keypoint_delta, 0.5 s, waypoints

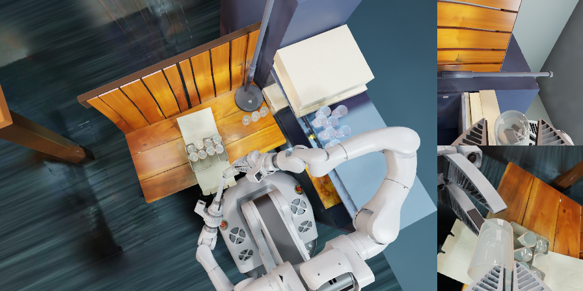R 74 1160 94, -62 79 0, -56 -43 71, 7. L 26 1193 39, 25 -38 89, -15 -92 -35, 54. Camera 1468, 0 99 16, 100 0 0

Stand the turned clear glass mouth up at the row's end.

R477535548550524539547529523 L488520453499497500500506502
